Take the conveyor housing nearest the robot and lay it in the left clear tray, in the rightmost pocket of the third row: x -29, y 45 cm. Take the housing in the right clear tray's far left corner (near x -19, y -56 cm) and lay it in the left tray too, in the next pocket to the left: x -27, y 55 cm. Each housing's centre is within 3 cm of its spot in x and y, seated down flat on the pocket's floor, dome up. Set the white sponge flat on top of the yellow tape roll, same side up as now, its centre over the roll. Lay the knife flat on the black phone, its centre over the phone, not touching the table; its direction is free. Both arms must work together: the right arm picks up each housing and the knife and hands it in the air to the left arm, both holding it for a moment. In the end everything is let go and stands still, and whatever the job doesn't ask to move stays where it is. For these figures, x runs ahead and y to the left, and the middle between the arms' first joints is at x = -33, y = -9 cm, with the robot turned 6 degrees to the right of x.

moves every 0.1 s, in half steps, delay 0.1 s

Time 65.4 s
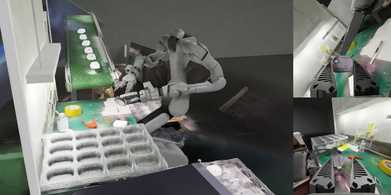C520 R453653691462538415409501541075e519637837 L459663675402519496511573568084e628636695

L579524421534474510500e548448512
L593520401534468512500e546446512
L605520385530464512500e544444510
L617520375526462510500e540444510
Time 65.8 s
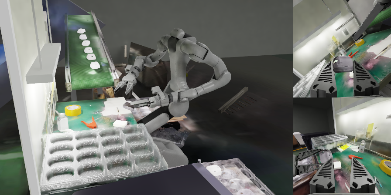C520 R453653691462538415409501541075e519637837 L476666655403512478488555583084e636626697

L625518371522460510500e536444510
L627514375520460508500e532448508
L623510387516464506500e526452508
L609506405510470506500e520462506
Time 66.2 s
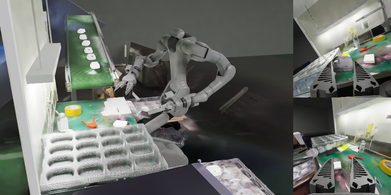C520 R453653691462538415409501541075e519637837 L498668631411511456464542583084e642617698

L587504429506476504500e514472504
L552502458504486502500e508482502
L524500482502494502500e504492502
L508498494
